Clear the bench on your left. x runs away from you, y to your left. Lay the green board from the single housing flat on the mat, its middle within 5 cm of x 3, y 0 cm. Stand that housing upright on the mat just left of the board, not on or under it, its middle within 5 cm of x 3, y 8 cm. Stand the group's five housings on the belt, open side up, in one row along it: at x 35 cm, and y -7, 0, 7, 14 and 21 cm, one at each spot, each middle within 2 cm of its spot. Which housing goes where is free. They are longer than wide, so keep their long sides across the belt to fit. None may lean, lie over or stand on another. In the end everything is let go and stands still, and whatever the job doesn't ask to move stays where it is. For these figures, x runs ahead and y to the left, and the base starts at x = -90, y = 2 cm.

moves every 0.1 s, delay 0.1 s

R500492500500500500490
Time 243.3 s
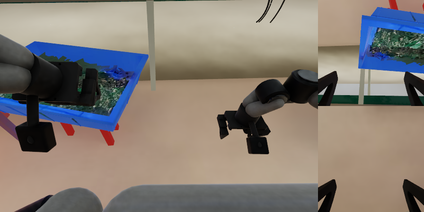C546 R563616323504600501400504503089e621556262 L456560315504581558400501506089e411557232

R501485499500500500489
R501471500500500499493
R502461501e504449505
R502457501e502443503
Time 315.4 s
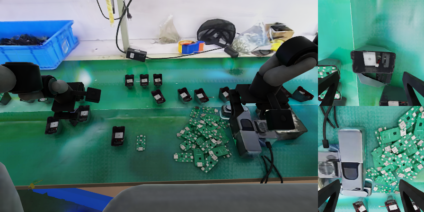C546 R562591322504600500400504503078e619529261 L425609349499595531503531405085e416514260

hold
L499507501
L498513502
L499518503
L501518504500500500500
L501516504
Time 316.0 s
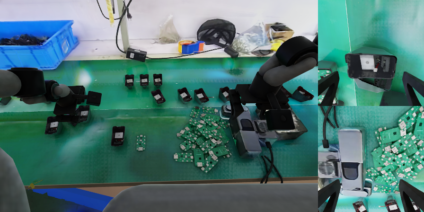C546 R562591322504600500400504503078e619529261 L424616350498595531503531405085e416516263

L501512505
L500506504500499500470
L501502502500499500470
L500500500500500499482
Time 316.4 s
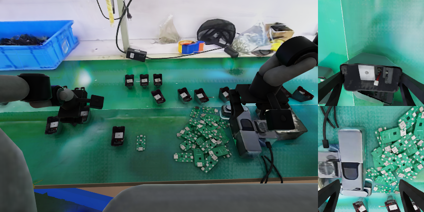C546 R562591322504600500400504503078e619529261 L424619351499595531502531405072e416518265

L500501500500500499484
L499493498500499500484
L499486495500499500484
L501474495
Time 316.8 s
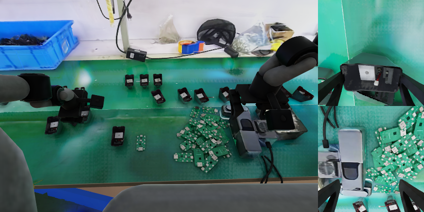C546 R562591322504600500400504503078e619529261 L426616351500595532501532405072e416516263

L498463496
L497463497
L498468498
L499482498
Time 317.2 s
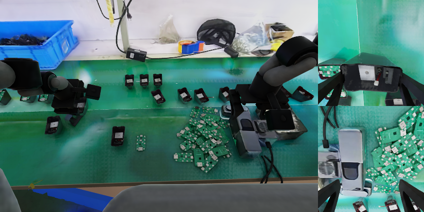C546 R562591322504600500400504503078e619529261 L425604351499595533501533405072e416512259

L500492498
L501498497
L501500497
hold
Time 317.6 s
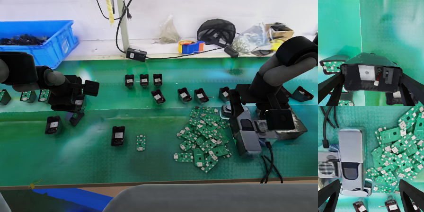C546 R562591322504600500400504503078e619529261 L425603351499595532502532405072e417511257

hold
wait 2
L504499509
L508499519
L515498540
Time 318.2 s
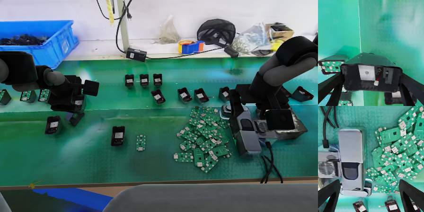C546 R562591322504600500400504503078e619529261 L425602355498595532503532405072e418513263

L523500552
L528502560
L531503562
L531505563
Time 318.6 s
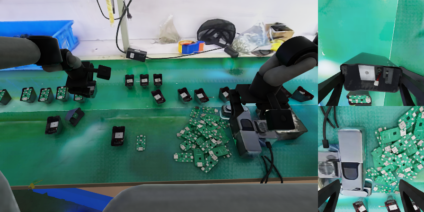C546 R562591322504600500400504503078e619529261 L433601375499595532504532405072e424519277

L532506563499502500490
L531518558
L531529553499503500490
L526538532498503500490
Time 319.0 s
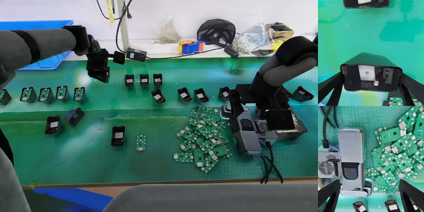C546 R562591322504600500400504503078e619529261 L440605400498595533504533406072e437530295

L522539515498502499490
L514528506
L504519502
L502509502
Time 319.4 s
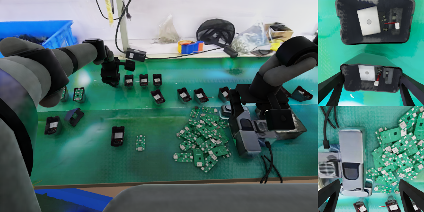C546 R562591322504600500400504503078e619529261 L446618403500596529503529404072e447539303

L500501503
L502499503501501501515
L503499504501501500515
L503499503501501500512
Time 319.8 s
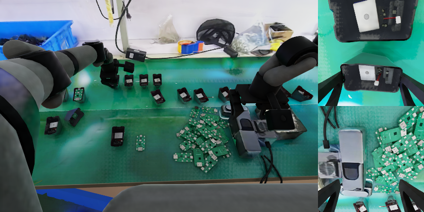C546 R562591322504600500400504503078e619529261 L445618404499595530503530405084e447540303

L502499502
hold
hold
hold
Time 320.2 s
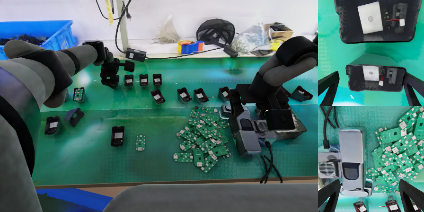C546 R562591322504600500400504503078e619529261 L446618404499595530503530405084e448540303

hold
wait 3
L500491497
L500482494
L495470484
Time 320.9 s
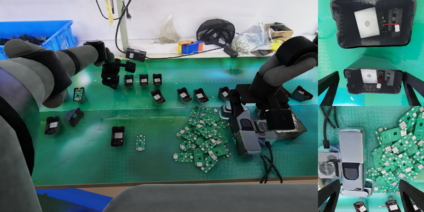C546 R562591322504600500400504503078e619529261 L449617403500596530500530404084e445537301

L481461475
L465473461501496501500
L455487452501494501500
L454496446500494500500
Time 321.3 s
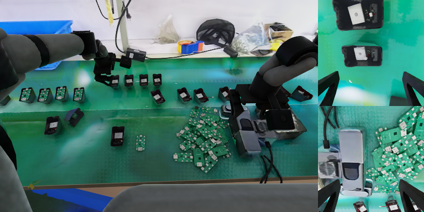C546 R562591322504600500400504503078e619529261 L441606390500595532501532405084e432527290

L455498445500494500500
L457495446500495500500
L458492448501495500500
L458493447500495500500
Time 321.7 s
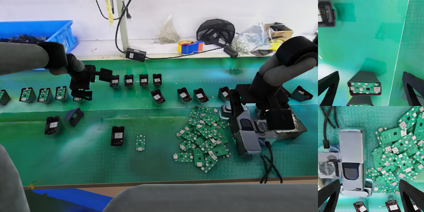C546 R562591322504600500400504503078e619529261 L423607366497595531507532405084e420518271

L461496445500496500500
L463495447500496500500
L463495447500496500500
L465497452501496500500
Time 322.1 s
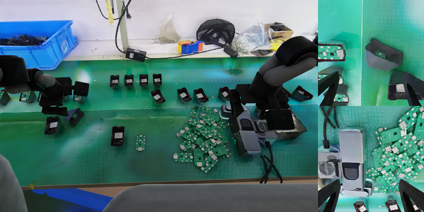C546 R562591322504600500400504503078e619529261 L411606347496595531510531405084e416513257

L468500456501496500500
L479507473
L489512488
L497509497
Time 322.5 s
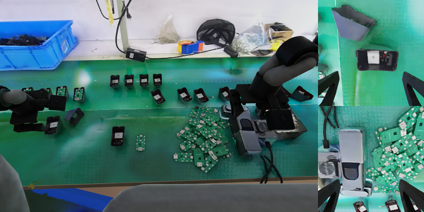C546 R561591322504600500400504503078e619529261 L401608336495594532514533407084e415510247

L500505498
hold
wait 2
L500505502
L499512503499500499500
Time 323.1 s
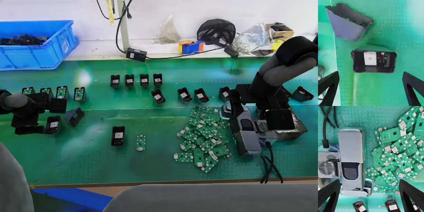C546 R562591322504600500400504503078e619529261 L401609336495594532513533406084e414512249

L499518503
L500518504
L502514505
L502512504
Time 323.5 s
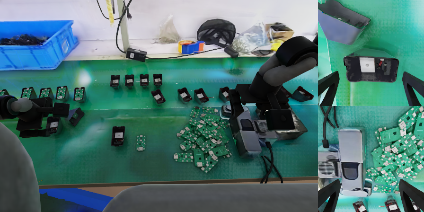C546 R562591322504600500400504503078e619529261 L400617337495595531513531406084e414514252

L500507503500500500470
L500503502500500500470
L501500501500500499482
L500500499499499499484
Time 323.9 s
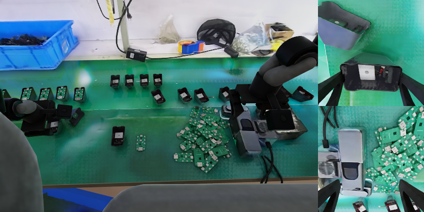C546 R562591322504600500400504503078e619529261 L401619338495595531512531406072e414515254

L501493497499499500484
L500486496500499500484
L502474495
L497463495
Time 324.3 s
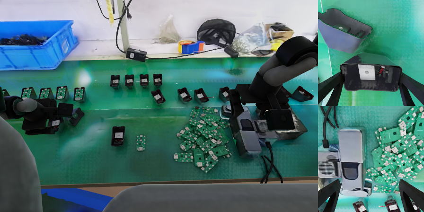C546 R562591322504600500400504503078e619529261 L402612338496595531512531406072e414513251

L497463496
L498468497
L499482497
L499492498
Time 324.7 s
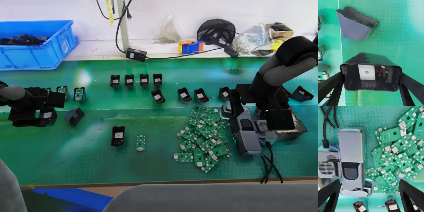C546 R562591322504600500400504503078e619529261 L401603337496595532512532406072e415510246

L500499497
L500499497
L500500497
L500499497
L500499498
